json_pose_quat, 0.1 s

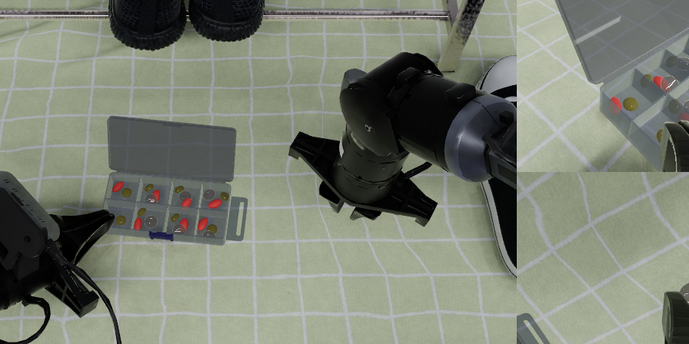R 285 -115 48, 2 2 -100, -50 -86 -2, 12. L 270 144 31, 61 -65 -45, -72 -69 1, 0. Camera 12 -1 714, 42 -3 -91, -1 -100 2
{"right": {"position": [0.285, -0.115, 0.048], "rotation": [0.010, -0.965, 0.261, -0.006], "gripper": 0.012}, "left": {"position": [0.270, 0.144, 0.031], "rotation": [0.208, 0.785, -0.333, 0.479], "gripper": 0.000}}

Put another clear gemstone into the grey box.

{"right": {"position": [0.289, -0.070, 0.059], "rotation": [0.029, -0.973, 0.228, -0.011], "gripper": 0.000}, "left": {"position": [0.272, 0.146, 0.024], "rotation": [0.203, 0.791, -0.330, 0.473]}}
